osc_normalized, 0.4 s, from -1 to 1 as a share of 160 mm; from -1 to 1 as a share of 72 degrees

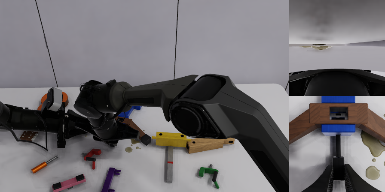R 383 37 21, 34 -13 -93, -35 -94 1, 14. L 446 107 18, 12 -94 -33, 99 12 1, 21. Camera -181 -3 618, 78 -6 -62, -8 -100 0

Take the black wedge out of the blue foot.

[-0.075, 0.018, -0.005, 0.000, 0.000, 0.000, 1.00, -0.012, -0.012, 0.001, -0.006, 0.001, -0.012, 1.00]
